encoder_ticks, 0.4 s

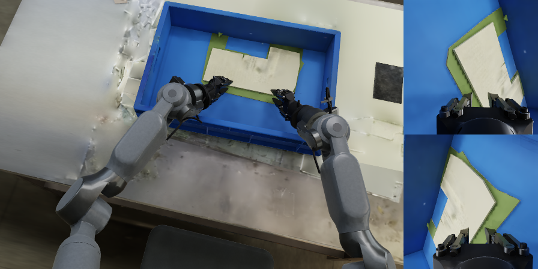R joints -21 66 -6 65 130 -16 42, 725 -84 38, 59 46 -66, -54 -39 -75, 31. L joints 19 -70 9 -62 -126 14 -41, 725 67 40, 62 -41 -66, 56 -35 75, 31. Camera 166 27 1137, 32 7 -94, 23 -97 0
1809,2794,1982,2788,3524,1864,2528,31,2261,1248,2146,1347,610,2205,1578,31

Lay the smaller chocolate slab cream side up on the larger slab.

1800,2782,1980,2812,3520,1876,2550,32,2275,1261,2150,1320,612,2200,1564,32
